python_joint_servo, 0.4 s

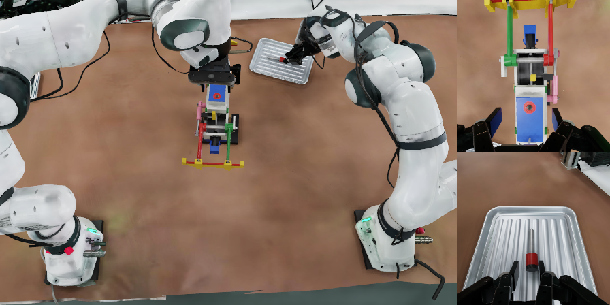R joints 26 52 -18 -87 78 135 -113, 732 -280 37, 22 60 -77, 94 -34 0, 33. L joints 5 27 -73 -94 24 101 115, 358 28 347, -4 0 -100, 9 100 -1, 75. Camera -271 20 1221, 43 -2 -90, -4 -100 0
right.servo_j([0.452, 0.902, -0.322, -1.521, 1.364, 2.354, -1.967])
right.gripper.move(0.033)
left.servo_j([0.090, 0.479, -1.270, -1.647, 0.427, 1.766, 2.012])
left.gripper.move(0.075)

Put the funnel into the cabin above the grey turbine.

right.servo_j([0.450, 0.953, -0.312, -1.465, 1.367, 2.365, -1.952])
left.servo_j([0.090, 0.479, -1.270, -1.648, 0.427, 1.767, 2.012])
left.gripper.move(0.076)
